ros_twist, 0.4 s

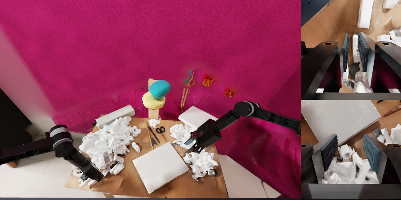R 495 -207 126, 2 44 -90, 100 -7 -1, 40. L 378 254 42, 10 -9 -99, 66 75 0, 13. Base. Camera 107 0 838, 73 0 -68, 0 -100 1

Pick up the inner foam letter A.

right_twist: {linear: {x: 0.000, y: 0.000, z: 0.000}, angular: {x: 0.00, y: 0.00, z: 0.00}}
right_gripper: {position: 0.042}
left_twist: {linear: {x: 0.001, y: 0.011, z: -0.003}, angular: {x: 0.01, y: 0.00, z: 0.02}}
left_gripper: {position: 0.015}
cmd_vel: {linear: {x: 0.000, y: 0.000}, angular: {z: 0.000}}
